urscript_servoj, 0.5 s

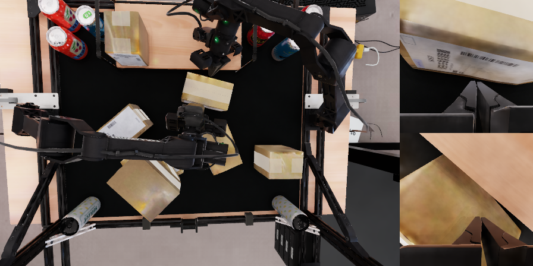R joints -36 134 105 -75 -38 12, 146 -76 61, -62 20 -76, 41 -74 -53, 0. L joints -9 136 108 -52 -37 -92, 20 -43 60, 57 -24 -79, -13 -97 21, 0. Camera 6 6 751, -8 -7 -99, 0 -100 7
servoj([-0.6291, 2.3464, 1.8324, -1.3149, -0.6613, 0.2148]) # right
rq_move(255) # right
servoj([-0.1645, 2.3712, 1.8907, -0.9137, -0.6437, -1.6121]) # left
rq_move(255) # left

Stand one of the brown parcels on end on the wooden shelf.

servoj([-0.5914, 2.3130, 1.7829, -1.2673, -0.6717, 0.2628]) # right
servoj([-0.1250, 2.3632, 1.8764, -0.8828, -0.6358, -1.5572]) # left
